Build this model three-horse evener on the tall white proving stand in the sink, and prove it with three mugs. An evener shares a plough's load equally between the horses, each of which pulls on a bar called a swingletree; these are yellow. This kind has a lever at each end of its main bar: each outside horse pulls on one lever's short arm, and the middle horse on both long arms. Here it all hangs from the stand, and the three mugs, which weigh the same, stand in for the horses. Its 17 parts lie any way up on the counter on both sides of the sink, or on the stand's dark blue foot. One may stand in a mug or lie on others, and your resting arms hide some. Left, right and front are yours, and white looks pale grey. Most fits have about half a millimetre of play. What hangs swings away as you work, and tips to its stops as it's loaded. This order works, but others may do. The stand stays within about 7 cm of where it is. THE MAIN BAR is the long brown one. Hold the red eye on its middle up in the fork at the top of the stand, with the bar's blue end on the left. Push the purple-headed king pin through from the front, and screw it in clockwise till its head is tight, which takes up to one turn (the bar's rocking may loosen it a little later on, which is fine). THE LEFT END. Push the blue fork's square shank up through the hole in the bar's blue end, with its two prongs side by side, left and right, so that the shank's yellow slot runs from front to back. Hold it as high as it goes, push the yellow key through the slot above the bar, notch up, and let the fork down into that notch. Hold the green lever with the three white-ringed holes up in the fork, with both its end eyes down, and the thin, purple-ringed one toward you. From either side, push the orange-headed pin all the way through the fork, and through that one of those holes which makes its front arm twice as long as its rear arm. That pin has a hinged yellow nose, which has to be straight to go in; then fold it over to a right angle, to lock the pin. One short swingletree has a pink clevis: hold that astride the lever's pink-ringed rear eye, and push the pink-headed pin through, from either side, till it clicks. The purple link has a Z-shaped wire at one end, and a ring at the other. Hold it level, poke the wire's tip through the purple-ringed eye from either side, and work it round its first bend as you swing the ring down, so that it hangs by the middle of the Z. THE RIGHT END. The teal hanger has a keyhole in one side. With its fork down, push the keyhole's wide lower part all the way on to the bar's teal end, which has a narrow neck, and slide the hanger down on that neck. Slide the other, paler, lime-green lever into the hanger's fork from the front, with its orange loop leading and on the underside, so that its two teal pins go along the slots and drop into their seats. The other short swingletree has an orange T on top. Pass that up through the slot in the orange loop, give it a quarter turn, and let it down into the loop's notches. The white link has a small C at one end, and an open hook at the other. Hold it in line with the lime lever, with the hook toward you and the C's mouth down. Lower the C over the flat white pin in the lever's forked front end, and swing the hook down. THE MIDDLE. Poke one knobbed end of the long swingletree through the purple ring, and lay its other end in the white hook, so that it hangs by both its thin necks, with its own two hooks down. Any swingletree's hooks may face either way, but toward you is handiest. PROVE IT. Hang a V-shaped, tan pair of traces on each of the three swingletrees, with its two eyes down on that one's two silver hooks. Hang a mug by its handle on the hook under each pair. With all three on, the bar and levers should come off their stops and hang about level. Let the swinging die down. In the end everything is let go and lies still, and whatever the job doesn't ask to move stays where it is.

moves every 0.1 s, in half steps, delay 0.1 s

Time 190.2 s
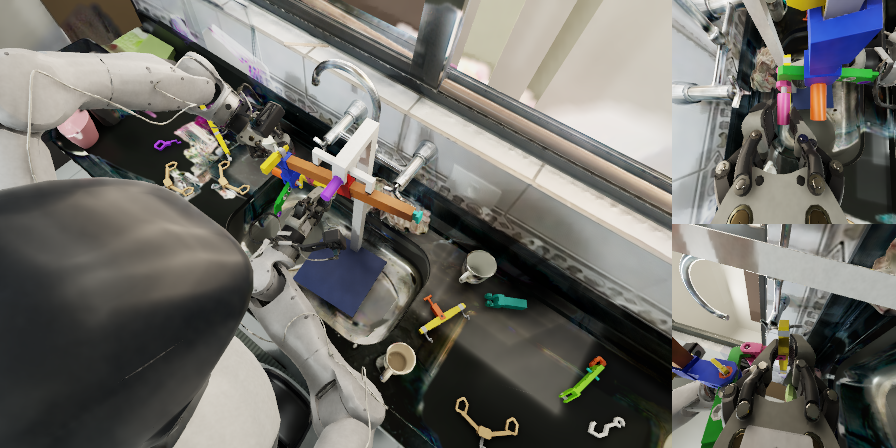C564 R493690363550479584527596508015e504696249 L472679380572560466444522420017e390593343

L504496492501498502490
L504494492502494503490e509480486
L509496489499498498490e510488490
L513496488496502495490
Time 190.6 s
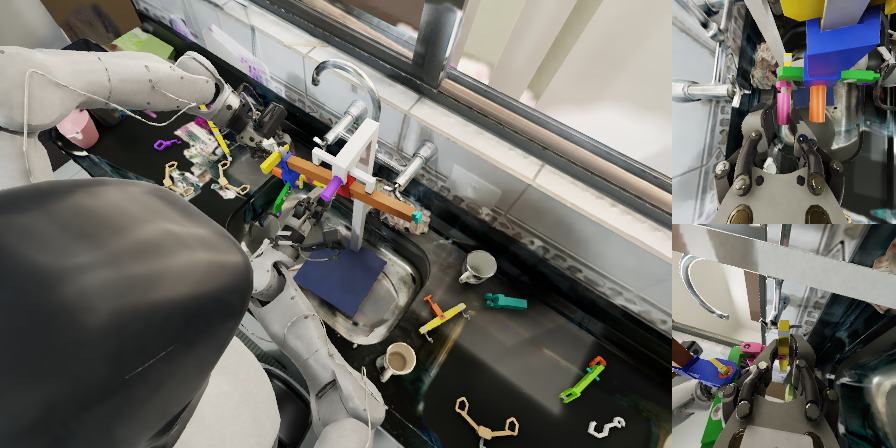C564 R493690364550479584527596508015e504696249 L473678379572563469446522419017e391591341

L510498490494500495490
L510498490
L509498491
L507496490
